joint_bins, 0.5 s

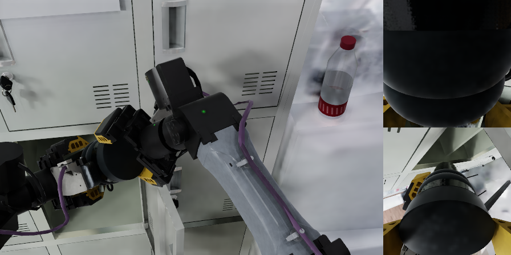R joints 21 71 82 -64 -26 59, 251 -58 513, 35 60 -72, -35 -63 -69, 87. L joints -25 64 36 9 29 52, 291 8 438, 55 -79 -29, -72 -26 -64, 73. Camera -230 -77 1112, 66 -13 -74, -16 -99 3

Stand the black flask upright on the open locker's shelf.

128 128 128 128 129 129 255 128 128 128 127 127 130 88
